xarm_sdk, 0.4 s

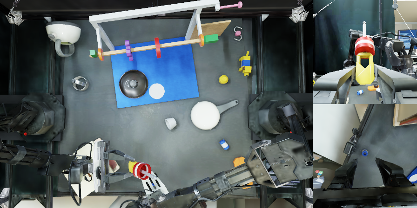R -250 1 79, -9 16 -98, 88 48 0, 55. L -145 69 244, 0 -94 34, -100 0 -1, 32. Camera 3 -10 870, 6 1 -100, 0 -100 -1
right.set_servo_cartesian([-250.5, 0.7, 79.1, -180.0, -10.3, 118.6])
right.set_gripper_position(746)
left.set_servo_cartesian([-145.5, 69.5, 244.4, -1.4, -69.8, 91.5])
left.set_gripper_position(428)

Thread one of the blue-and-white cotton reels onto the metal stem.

right.set_servo_cartesian([-252.2, 5.8, 80.4, -179.3, -10.8, 118.8])
right.set_gripper_position(738)
left.set_servo_cartesian([-145.6, 69.5, 244.4, -1.4, -69.9, 91.5])
left.set_gripper_position(271)
